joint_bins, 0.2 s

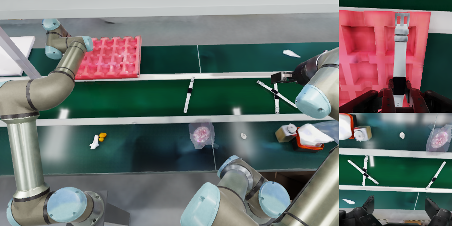R joints 45 -127 111 -96 -70 -41, 377 -432 429, 48 2 -88, -2 100 1, 88. L joints 94 -36 51 -124 -92 4, 890 565 102, 31 0 -95, -2 100 0, 23. Camera -99 -4 1026, 51 0 -86, -2 -100 -1

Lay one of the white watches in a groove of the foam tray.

128 128 128 128 128 128 255 128 132 125 128 129 127 0
